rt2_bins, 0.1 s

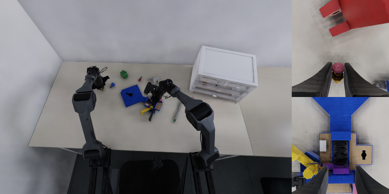R 365 -16 85, 10 26 -96, 93 -36 0, 33. L 471 376 28, 8 8 -99, 70 -72 0, 14. Camera -93 13 992, 46 2 -89, 3 -100 -1

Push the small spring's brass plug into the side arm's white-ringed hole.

0 127 122 132 129 128 125 169 129 124 130 129 128 123 255
